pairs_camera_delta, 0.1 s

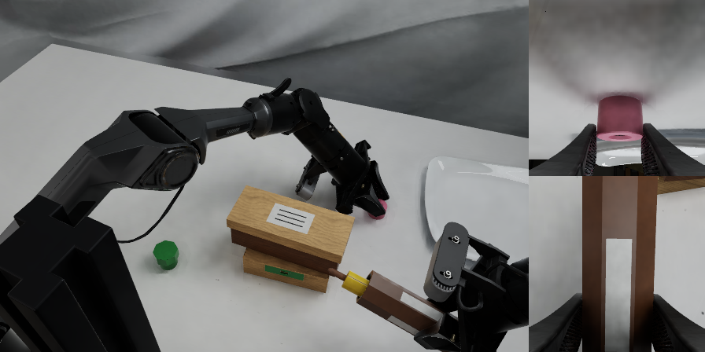R 199 173 532, -41 48 78, 46 -63 63, 42. L 196 46 776, 67 67 34, 34 -67 66, 29. Camera 616, 0 -70 -72

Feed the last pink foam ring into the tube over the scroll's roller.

R: position x=+0 y=+0 z=+0 grip=-11 | L: position x=-1 y=-12 z=-12 rotation rx=+0.2 ry=+0.2 rz=-0.1 grip=-11
